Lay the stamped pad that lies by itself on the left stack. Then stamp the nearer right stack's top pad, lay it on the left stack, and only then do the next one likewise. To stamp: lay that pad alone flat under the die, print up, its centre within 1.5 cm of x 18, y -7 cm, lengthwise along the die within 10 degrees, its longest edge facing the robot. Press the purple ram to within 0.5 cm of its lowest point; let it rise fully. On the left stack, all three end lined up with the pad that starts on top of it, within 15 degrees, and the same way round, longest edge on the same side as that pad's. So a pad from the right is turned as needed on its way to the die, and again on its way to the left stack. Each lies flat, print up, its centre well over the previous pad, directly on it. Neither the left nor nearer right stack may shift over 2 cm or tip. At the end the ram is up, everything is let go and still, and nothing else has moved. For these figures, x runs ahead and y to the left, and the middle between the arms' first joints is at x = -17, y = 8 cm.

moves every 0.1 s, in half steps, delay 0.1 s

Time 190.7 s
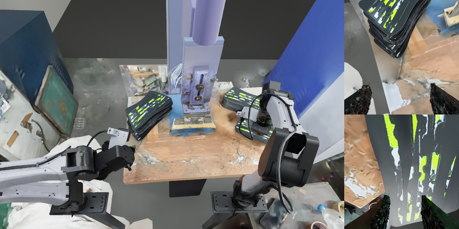C554 R595687361525596510551478583036 L459676338519566573597501475062

R498474478554518448507
R501474481552520448505
R513478494553522450505
R520480505554522450500
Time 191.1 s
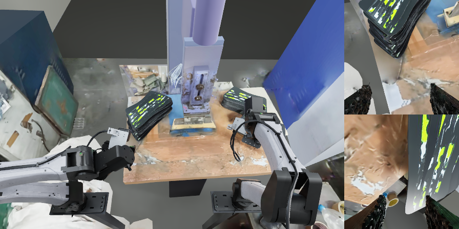C554 R589687353545586525544454577044 L459676338519566573597501475062

R524492512557522451500
R524498518557522453500
R525490522552520463500
R524484527550518470500
